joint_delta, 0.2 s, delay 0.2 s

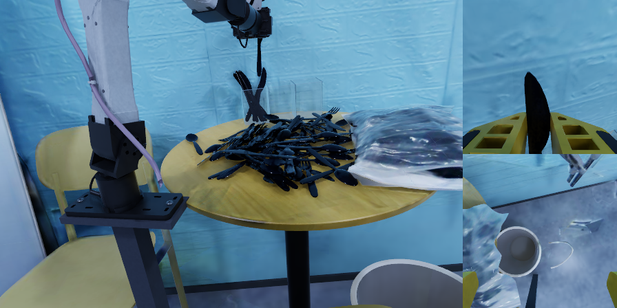R joints -13 76 99 -83 -6 -12, 276 -374 313, 50 0 -87, 1 -100 1, 94. L joints -25 100 70 15 -20 -5, 505 157 247, 97 -7 -24, -8 -100 -2, 15. Camera -416 -4 283, 88 27 -38, 25 -96 -12

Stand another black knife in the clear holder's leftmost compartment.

L501535386641464479496
